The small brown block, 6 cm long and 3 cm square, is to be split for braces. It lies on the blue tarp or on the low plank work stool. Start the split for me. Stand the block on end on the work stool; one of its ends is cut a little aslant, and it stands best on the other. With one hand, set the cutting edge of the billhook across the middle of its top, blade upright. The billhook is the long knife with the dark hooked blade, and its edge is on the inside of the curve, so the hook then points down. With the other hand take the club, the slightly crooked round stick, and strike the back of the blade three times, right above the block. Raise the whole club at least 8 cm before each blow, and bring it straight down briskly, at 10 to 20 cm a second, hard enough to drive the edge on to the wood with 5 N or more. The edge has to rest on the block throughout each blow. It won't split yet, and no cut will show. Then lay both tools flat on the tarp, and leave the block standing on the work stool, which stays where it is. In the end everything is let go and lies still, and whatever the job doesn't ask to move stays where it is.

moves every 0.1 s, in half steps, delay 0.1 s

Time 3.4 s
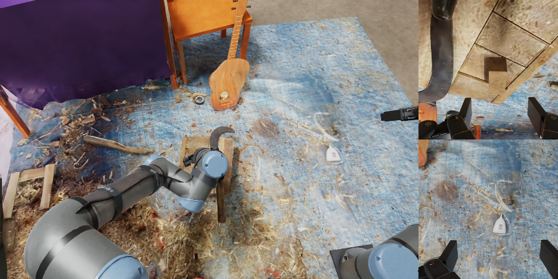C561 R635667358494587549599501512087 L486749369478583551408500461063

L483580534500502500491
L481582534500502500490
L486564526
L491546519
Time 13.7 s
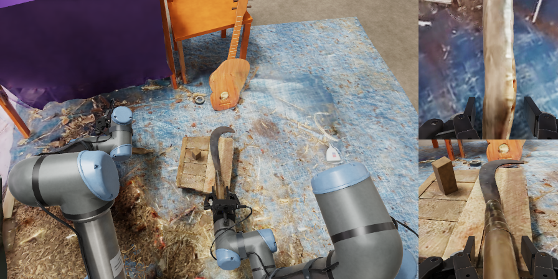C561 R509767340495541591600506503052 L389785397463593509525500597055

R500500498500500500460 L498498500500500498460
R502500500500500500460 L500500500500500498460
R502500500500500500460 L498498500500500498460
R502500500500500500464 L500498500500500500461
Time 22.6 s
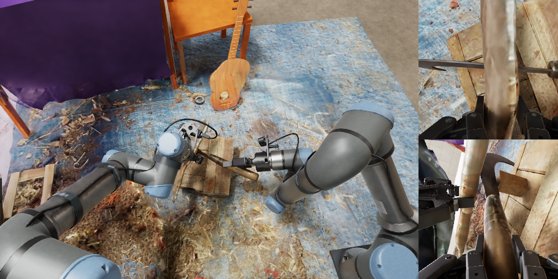C561 R513747357404529505529591530032 L480737364511594532591504458036

L500352502487500506490
L500374502487500506490
L500406502489500506490
L500486500493500503490
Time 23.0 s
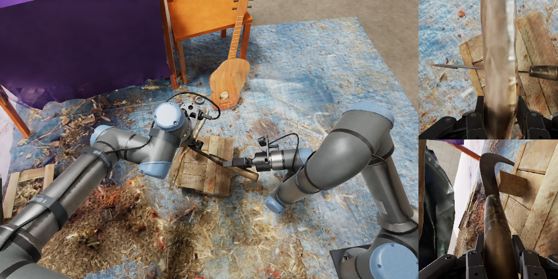C561 R513747357404529505529591530032 L479718365508597525591504458036

L500542500
L500588500
L500592500
L500586500
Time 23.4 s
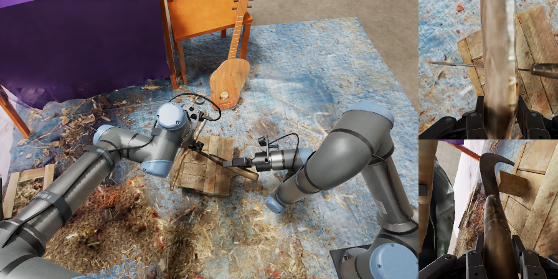C561 R513747357404529505529591530032 L479730365507597524591504458036

L500582498
L500578500
L500578500
L500550500
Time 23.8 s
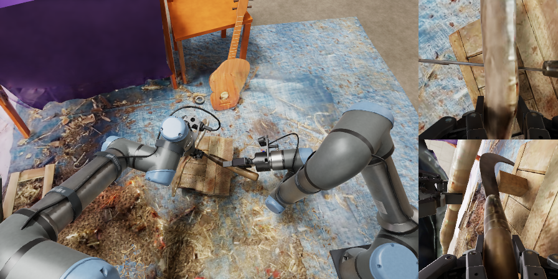C561 R513747357404529505529591530032 L479743365507597524591504458036

L500522500
L500456500
L500412498496500501490
L500364500492500503490
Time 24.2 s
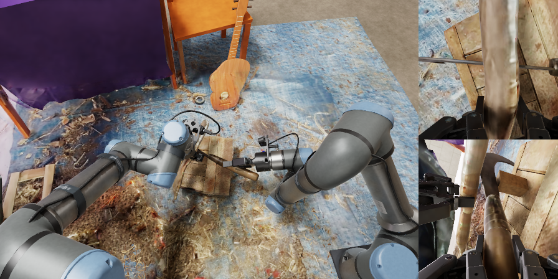C561 R513747357404529505529591529032 L479740364507597523590504458036

L500352500487500506490
L500374502487500506490
L500404502489500506490
R500502500 L500486500493500503490
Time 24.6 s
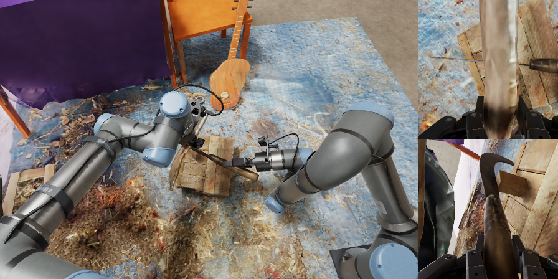C561 R513747357404529505529591529032 L479717364503599514590503457036

L500544500
L500592498
L500592500
L500586500
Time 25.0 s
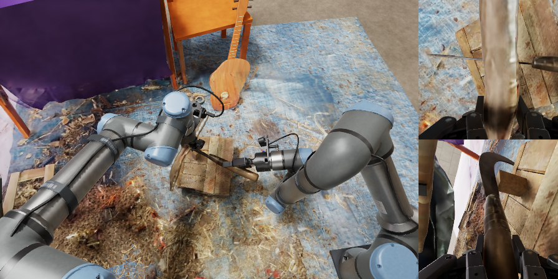C561 R513747356404529505529591530032 L479729365503599514590503457036

L500582500
L500576500
L500578500
L500550498
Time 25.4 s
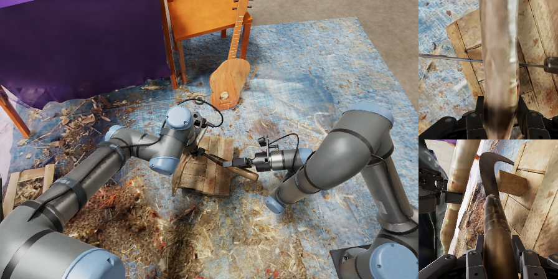C561 R513747356404529505529591530032 L479744365503599514590503457036

L500522498
L500462500
L500426500496500501490
L502398500487500506490
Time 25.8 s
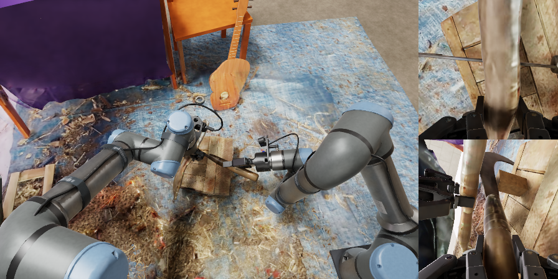C561 R513747356404529505529591529032 L479739364502599511590503457035

L500404500480500509490
L500440500485500508490
L500476500493500503490
hold
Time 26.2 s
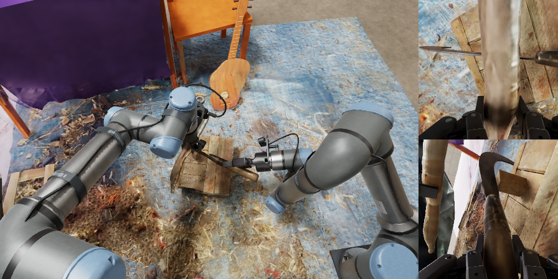C561 R513747356404529505529591529032 L479729364498600503590503457035

hold
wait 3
R500484500 L500482502
R500468500 L500466502
R502426498502502498490 L489438508
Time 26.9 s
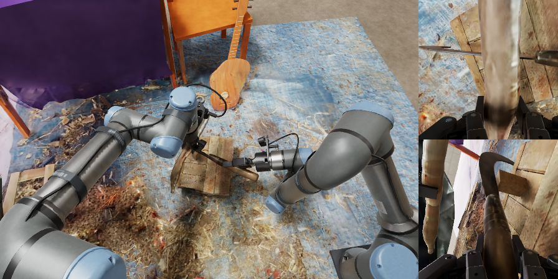C561 R514746357405530505530591529032 L479727364498600503590503457035

R504394499 L480424515
R514384490512508488490 L450442535498500502490
R522396487517512478490 L433470547
R538426475528522462490 L405518567494500501490
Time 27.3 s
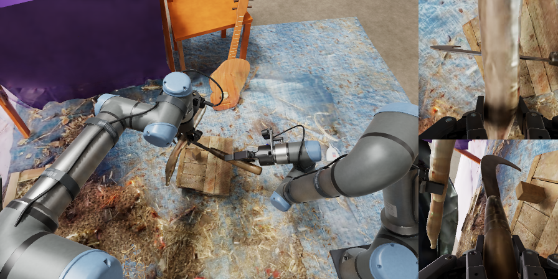C561 R517727355409539513541585533032 L470717371498600502590503457035

R544444474533526456490 L394544575494500501490
R554470465538530447490 L387568582492500503490
R555478468538530447490 L389572581493500503490
R556500466538530445490 L391580579492500501490
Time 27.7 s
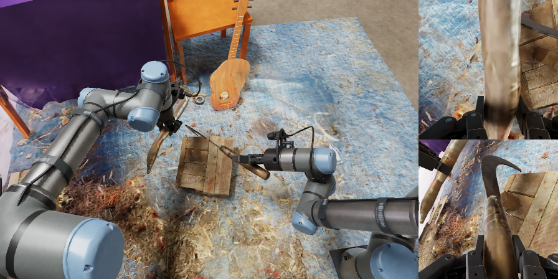C561 R526723350431560540572558538032 L451728385496600498590502457035

R555516468538530445490 L392584577494500499490
R556548466539532443490 L396588576494500499490
R558568466539532443490 L398592574494500501490
R558588464539532443490 L412600564494500501490
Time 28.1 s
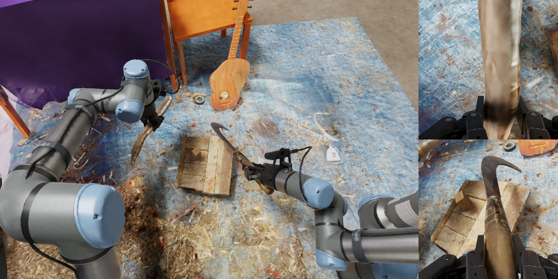C561 R536731345461567563592523532032 L435742397496600495590501457035

R558594466539532443490 L426604552494502501490
R554600465538532445490 L451612533
R551598469536530449490 L467616521
R534600475526522463490 L485622508
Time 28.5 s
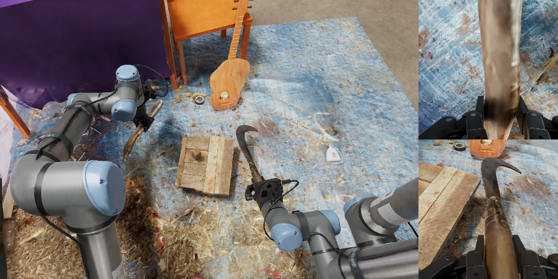C561 R547749339499557582597482514032 L424761405496600492590500456035

R523602483518514474490 L494626501
R507610491508506489490 L498602498
R501612496505502495490 L499580496
R498592500 L499550496
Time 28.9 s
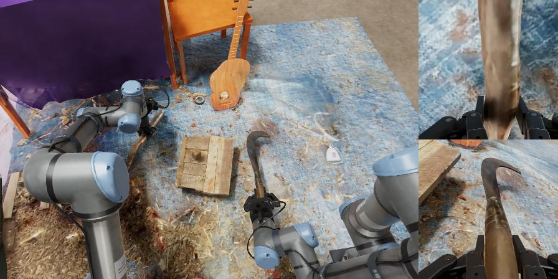C561 R550769337510550586595470506032 L424779405496600492590500456035

R498568500 L499540496
R498540500 L498520498
R496532497 L498510498
R496516497 L498504498
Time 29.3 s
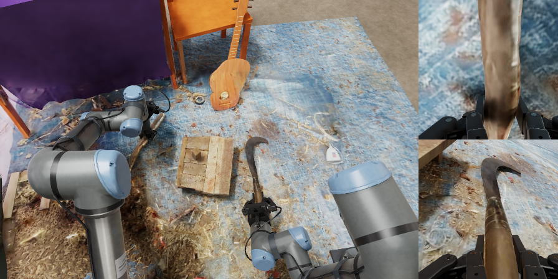C561 R550779337511549587595469506032 L424784405496600492590500456035

R496506497 L498504498
R496500499 L498504498
R496498499
R496498499
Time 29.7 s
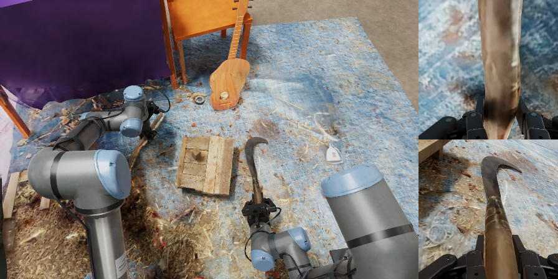C561 R550780337511549587595470506032 L423784405496600492590500456035

hold
hold
hold
R498500500500500502524 L500500500500500500521
R498500500500500502524 L500498500500500500521
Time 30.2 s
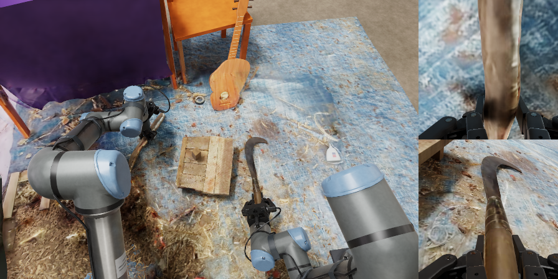C561 R549779337510549586595470506032 L423784405496600492590500456035

R500500500500500500524 L500498500500500500521
R502500500500500500516 L500498500500500500516
R496484501 L500480500
R490466501 L500464500
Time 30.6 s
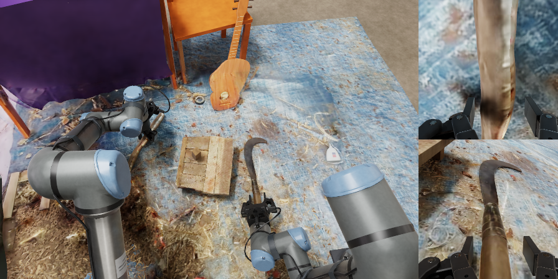C561 R549778337510549586595471506056 L423783404496600491590500456056

R490428503 L500424502
R492404501 L501396504
R494374501 L501366504
R498364500 L501358504
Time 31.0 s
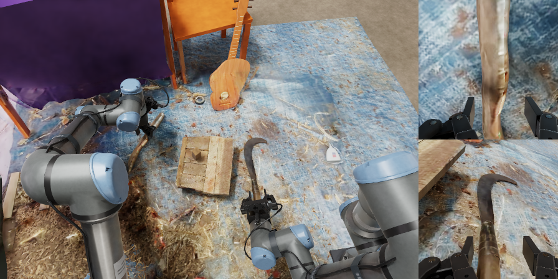C561 R548760337510549586595471506056 L423765404496600491590500456056

R498388500 L499384504
R500424500 L500418502
R500470500 L500462502
R500486500 L500478502
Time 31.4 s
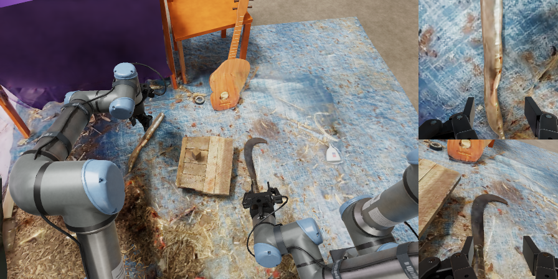C561 R548747337510549586596471506056 L423753404496600491590500456056

L500492502
L500494502
L502496502
L502496502
L500496502
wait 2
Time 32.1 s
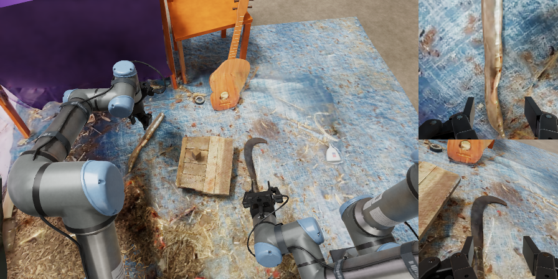C561 R548747337510549586596471506056 L423752405496600492590500456056

hold
hold
hold
hold
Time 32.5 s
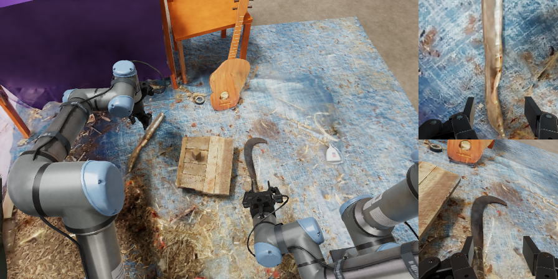C561 R548747337510549586596471506056 L423752405496600492590500456056

hold
hold
hold
hold
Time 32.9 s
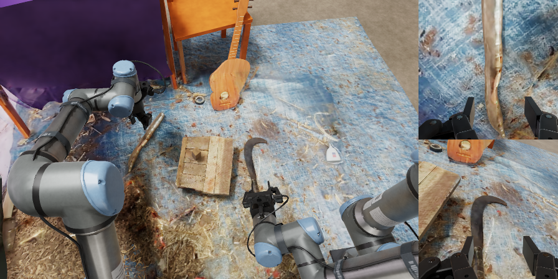C561 R548747337510549586596471506056 L423752405496600492590500456056

hold
hold
hold
hold
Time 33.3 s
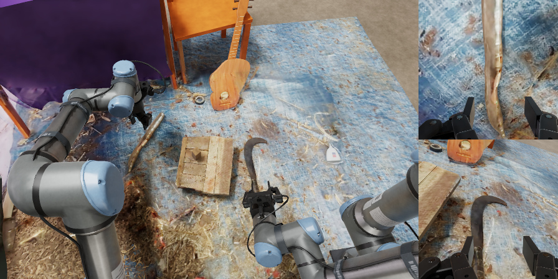C561 R548747337510549586595471506056 L423752405496600492590500456056

done
